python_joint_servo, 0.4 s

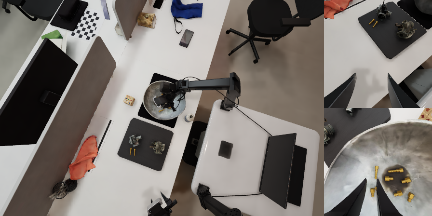R joints 14 111 89 -44 -23 -26, 428 -125 96, 25 47 -85, 73 -66 -15, 21. L joints 37 77 65 -61 40 67, 286 377 168, 54 -39 -74, -58 -81 0, 59. Camera 378 61 967, 6 -19 -98, -94 -34 1
right.servo_j([0.241, 1.932, 1.554, -0.760, -0.400, -0.461])
right.gripper.move(0.021)
left.servo_j([0.637, 1.335, 1.138, -1.070, 0.700, 1.162])
left.gripper.move(0.059)

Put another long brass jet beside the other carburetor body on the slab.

right.servo_j([0.219, 1.984, 1.541, -0.738, -0.446, -0.552])
right.gripper.move(0.022)
left.gripper.move(0.060)
